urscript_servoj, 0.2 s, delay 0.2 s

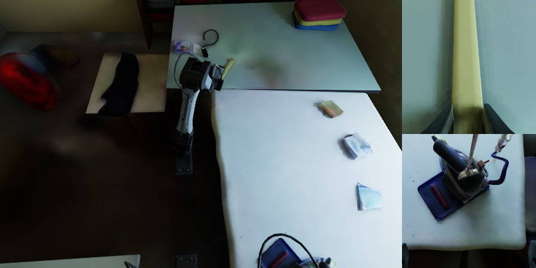R joints -12 77 99 -84 -7 -11, 274 -306 319, 49 2 -87, 2 -100 -1, 98. L joints 68 123 59 27 8 5, 218 739 3, 43 68 -60, 85 -53 1, 25. Camera 55 -208 967, 3 52 -85, 100 -6 0
servoj([-0.2053, 1.3355, 1.7277, -1.4700, -0.1193, -0.1931]) # right
rq_move(0) # right
servoj([1.1790, 2.1526, 1.0292, 0.4744, 0.1373, 0.0938]) # left
rq_move(190) # left

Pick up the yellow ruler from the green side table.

servoj([1.0874, 1.9337, 0.9553, 0.3742, 0.1210, 0.0910]) # left
rq_move(255) # left
